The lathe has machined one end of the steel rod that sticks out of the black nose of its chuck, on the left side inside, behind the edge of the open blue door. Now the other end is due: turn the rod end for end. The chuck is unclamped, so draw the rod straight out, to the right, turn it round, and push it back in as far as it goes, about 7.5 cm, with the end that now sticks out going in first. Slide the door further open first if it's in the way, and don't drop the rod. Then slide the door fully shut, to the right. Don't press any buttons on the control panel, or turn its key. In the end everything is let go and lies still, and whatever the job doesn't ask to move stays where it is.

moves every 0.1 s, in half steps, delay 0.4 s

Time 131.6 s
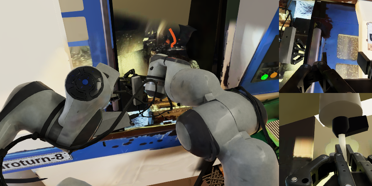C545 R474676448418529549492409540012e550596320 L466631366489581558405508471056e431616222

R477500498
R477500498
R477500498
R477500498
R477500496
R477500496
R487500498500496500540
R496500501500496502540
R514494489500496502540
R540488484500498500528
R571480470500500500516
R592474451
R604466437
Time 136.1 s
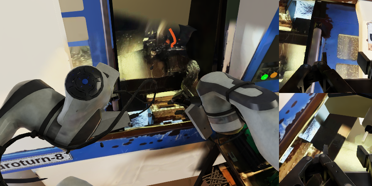C545 R536660386439565544442425531053e576571251 L466631366489581558405508471056e428617224

R575492424496502478500 Le491502506
R578496421495502474500
R590496417494502471500 L504502499
R574498428495504476500
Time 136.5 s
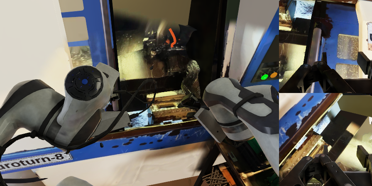C545 R546658380447572545432432528053e575573240 L465631366489581558405508471056e428617224

R575496426495504476500 L507500507502504502500
R579498423495504473500 L511498512503508504500
R588498417496504468500 L514498520505512503500
R574500428495504474500 L516500517504510501500
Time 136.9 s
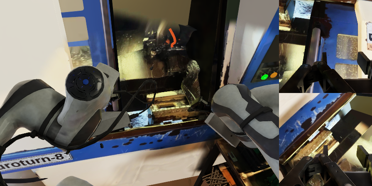C545 R555655374455577545424441526053e572577230 L465632366489581558405508470056e428617224

R575500426497504474500 L522500528507518503500
R579502423497504472500e436558435 L526500538509524506500
R590502417496504468500e430562434 L532500547510528508500
R576504428497504472500 L528502539507524507500
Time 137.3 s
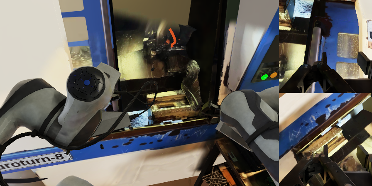C545 R565653367465582545416451524053e567582222 L466631367488580559404507472056e426617225

R579504425497502472500 L529504543508526509500e481478528
R581504423498500470500 L530504551508528511500e482472534
R590502417497500466500 L534504561511532512500
R574504428497502474500 L530506549506526509500
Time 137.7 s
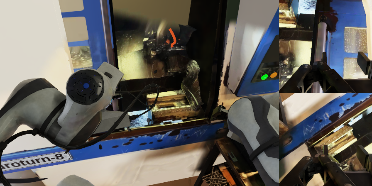C545 R575650361475585545411461523053e561587215 L468630371492577564402507480056e423617227

R575504426497502474500 L524524559502520508500
R575504426497500474500 L517536564500514508500
R576506428497500474500 L513544567500512508500
R559508437498502482500 L511538555498508509500
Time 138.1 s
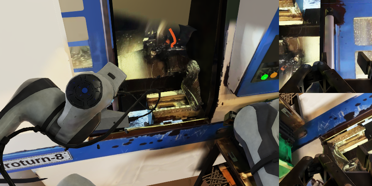C545 R585648354486588546406474521053e555592211 L472630376498572569400504492056e419617230

R552510441497502484500 L507536547497506507500
R546512444497502484500 L503532544497504507500
R546514446497504484500 L500528541
R543514449497504486500 L498528539
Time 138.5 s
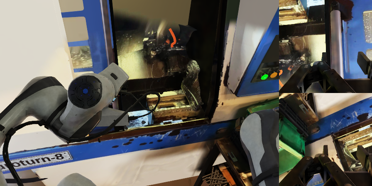C545 R593646349496588547403485520053e550597207 L474634383502571571400503499056e418613234

R539514451496504489500 L499524535
R535514452496504491500 L498522533e515458526
R534514455496504491500e467534488 L496520531e513460526
R534516455496504491500e467534488 L498518531
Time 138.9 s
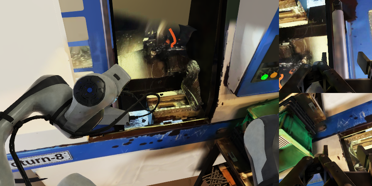C545 R598645345501588547402491519053e547600206 L475638387502571570400502502056e419608237

R533516453496504491500 L502518530
R528518456495504493500 L501512528
R522518459495504493500 L501510524
R519518464495504495500 L500506522
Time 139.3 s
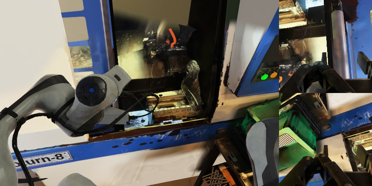C545 R601644344504588548402495518053e545602205 L475640389502571570400501502056e419606239

R515518464495506497500 L498504521
R516518466495506497500 L498502521
R516518466495506497500 L498502519
R516518466495506497500 L498502519
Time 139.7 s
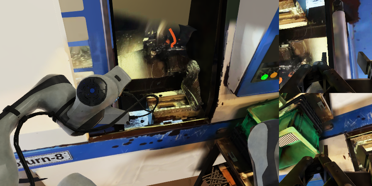C545 R603644342506587548402497517053e543603205 L475642390502572570400501502056e419605241

R516518466495506497500 L498502519
R516518466495506497500 L498502519
R512516469496506499500 L498502519
R508510478 L498502519
R504504489 L495504515
R501502496 L496504511
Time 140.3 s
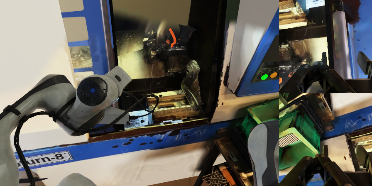C545 R604645341507588547402498518053e543604205 L475642390502572570400501502056e420604241

L495502507
L496500503
L496500501
hold
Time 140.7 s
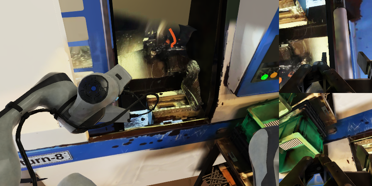C545 R605646338509588546402499519053e541606204 L475642392502572570400501502056e421602242

hold
hold
hold
hold
hold
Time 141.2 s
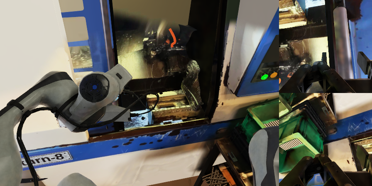C545 R605647338509588546402500519053e541607204 L475642393502572569400501502056e421601243

hold
hold
hold
hold
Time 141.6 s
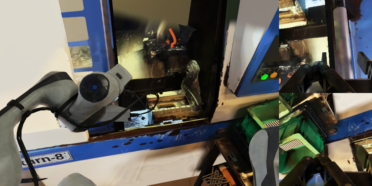C545 R605647338509588546402499520053e541607204 L475642393502572569400501502056e421601243

hold
hold
hold
L500500500500500500460
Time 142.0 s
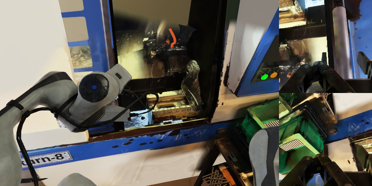C545 R605647338509588546402499520053e541607204 L475642393501572570400501501056e421601243

L500500500500500500460
L502500500500500500460
L502500500500500500463
L506500501500500500477
L511500502500500500477
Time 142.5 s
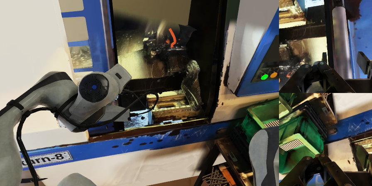C545 R605647338509588546402499520053e541607204 L475642393501572569400501501046e421601243

L519500502500500500477
L529500504
L544500508
L559500511e504466540
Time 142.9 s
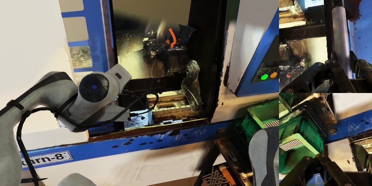C545 R605647338509588546402499520053e541607204 L475642393501572570400501501024e422600243

L580500515e508454553
L597500518
L616500522
L631500523
L614500520
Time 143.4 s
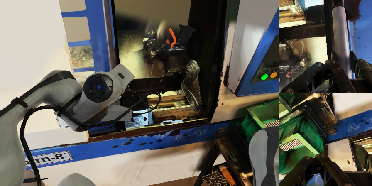C545 R605647338509588546402499520053e541606204 L477642393500572570400500500024e423598244

L616500522
L616500522
L614500522
L618500522
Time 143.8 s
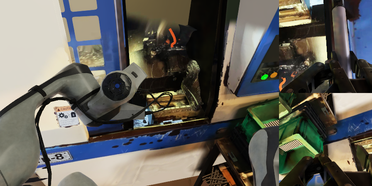C545 R605647338508589546402499520053e541606204 L488642395499571570400500499024e426592251

L623500523
L623500523
L625500524
L627500524
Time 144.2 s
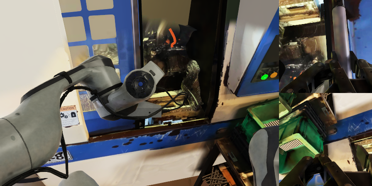C545 R605647338509588546402499520053e541606204 L501643398499571570400500499024e432584259

L625500524496504499490
L625500524496504499490
L625500524496504499490
L623500525496504499490
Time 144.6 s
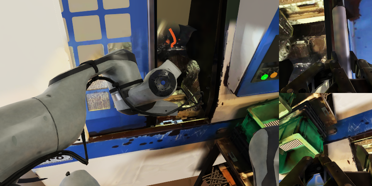C545 R605647338508589546402499520053e541606204 L513643400499571571400500499024e438578267

L621500525496504499490
L621500525496504499490
L619500523
L617500524
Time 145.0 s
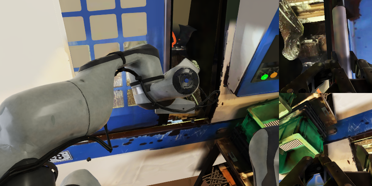C545 R605647338508589546402499520053e541606204 L530643403500570571400500499024e449573276

L617500524
L615500524
L615500524
L617500524
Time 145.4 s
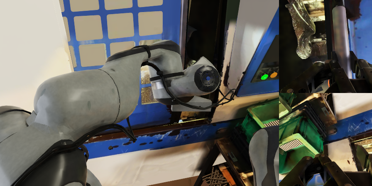C545 R605647338508589546402499520053e541606204 L545643406501570571400500501024e459570284

L596500522
L592500521
L585500520
L564500516
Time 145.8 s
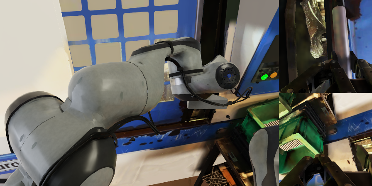C545 R605647338508589546402499520053e541606204 L559643408501570571400501501024e469570290

L558500515494498501490
L549500513494498503490
L541500510494498503490
L535500511494498503490
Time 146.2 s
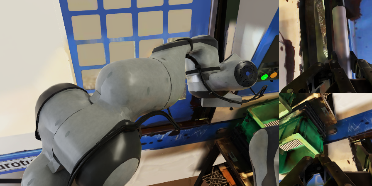C545 R605647338508589546402499520053e541606204 L572643411502570571400501502024e479571295

L531500510494498503490
L526500509494498503490
L522500508494498503490
L522500508494498501490
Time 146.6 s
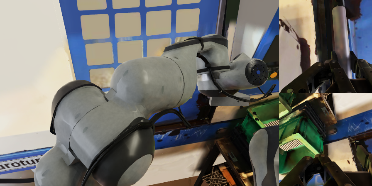C545 R605647338508589546402499520053e541606204 L579643412502570571400501502024e484572298

L528500509
L534500510
L534500510
L534500510
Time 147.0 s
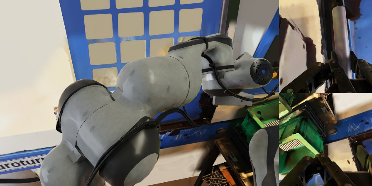C545 R605647338508589546402499520053e541606204 L581643413502570571400501502024e486572299

L534500510
L534500510
L534500510
L534500510
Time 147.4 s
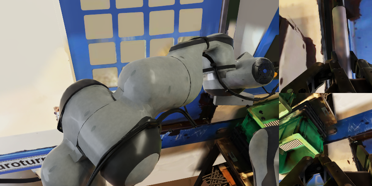C545 R605647338508589546402499520053e541606204 L581643413500570571400500500024e487573299

L534500510
L534500510
L534500510
L534500510
L534500510
L534500510
L534500510
L534500510
L516500507496502501531
L494500503496502501531
L491484487496502501531
L486468472496502501522
L478442439498504498509
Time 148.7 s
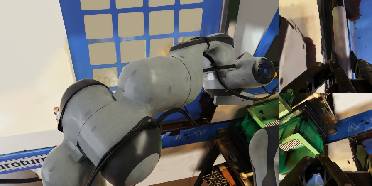C545 R605647338508589546402499520053e541606204 L581643413500571571400500500024e487573299

L472420408497506496500
L448424390
L427438388
L421458399494500501500
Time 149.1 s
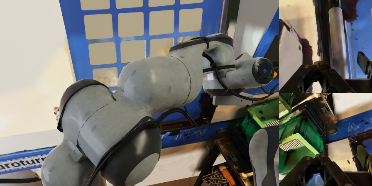C545 R605647338508589546402499520053e541606204 L580643412499571571400499499055e486572299

L432476424494500501500
L441484436494500501500
L448488443494498501500
L453488446494498503500
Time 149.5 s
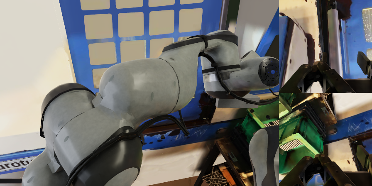C545 R605647338508589546402499520053e541606204 L578634402502570572400501501055e478570293

L455486448494498501500
L460484451
L461484455
L461486457
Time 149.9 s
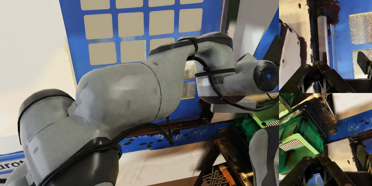C545 R605647338508589546402499520053e541606204 L572633396502570571400501502055e471570289

L461486457
L461486455
L465488458
L468488463
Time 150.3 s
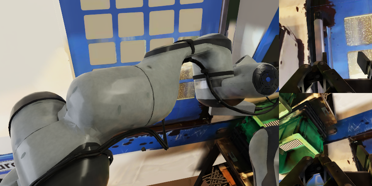C545 R605647338508589546402499520053e541606204 L570632393502570571400500502055e468570287

L471490467
L474490471494498499500
L476490472494498499500
L476490472494498499500
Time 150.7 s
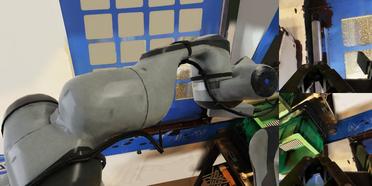C545 R605647338509589546402499520053e541606204 L568632391502570571400500502055e466570285

L476490472494498499500
L476490472494498499500
L476490472494498499500
L479490474
L482492481
L488496490
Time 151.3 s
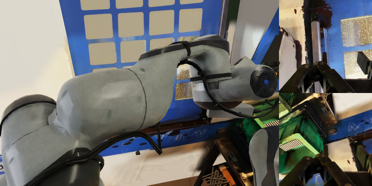C545 R605647338509588546402499520053e541606204 L568632390501570571400500502055e465570285

L494500499
L501504506
L505504507
L507502507
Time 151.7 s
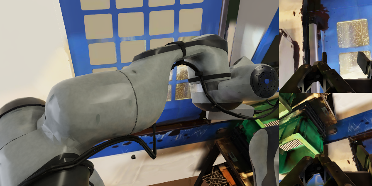C545 R605647338509588546402499520053e541606204 L565630387501571570400501501055e462570283

L509502504
L509502504
L509502504
L509502504
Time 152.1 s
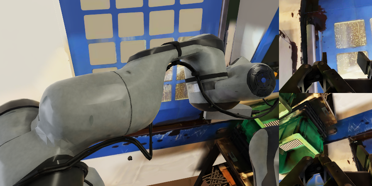C545 R605647338509588546402499520053e541606204 L564630386501572569400501501055e460570283

L509500506
L509500506
L509500506
L509500506
L509500506
L509500506
L509500506
L509500506
L509500506
L507500505
L507500503
L502500502
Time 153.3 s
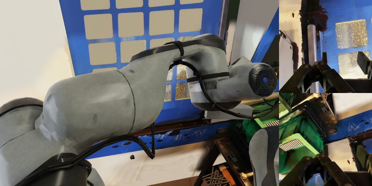C545 R605647338509588546402499520053e541606204 L565631387501572569400500501055e461570283

done
